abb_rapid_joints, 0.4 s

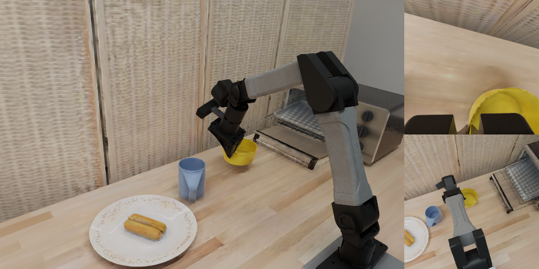R joints -2 116 88 -37 4 -17, 445 -41 76, 43 -9 -90, 20 -96 19, 3. Camera -177 596 557, 70 -58 -42, -62 -78 4
MoveAbsJ [-2.0,115.7,88.1,-36.8,4.1,-17.0], vmax, fine, tool0;
g_MoveTo 2.9;

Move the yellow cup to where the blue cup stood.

MoveAbsJ [-1.6,113.2,87.4,-38.4,5.0,-16.5], vmax, fine, tool0;
g_MoveTo 0.0;
